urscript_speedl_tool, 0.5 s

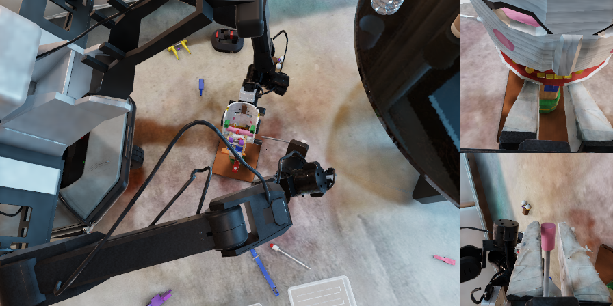R 195 790 297, 43 51 74, -11 85 -52, 13. L 32 855 369, -23 27 -93, -97 -1 24, 24. Camera 987, 0 94 33, 100 0 0

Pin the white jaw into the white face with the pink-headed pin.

speedl(in_tool([0.000, 0.000, 0.000, 0.00, 0.00, 0.00]), a=5) # right
rq_move(255) # right
speedl(in_tool([0.020, 0.001, -0.007, 0.00, -0.20, 0.01]), a=5) # left
rq_move(255) # left
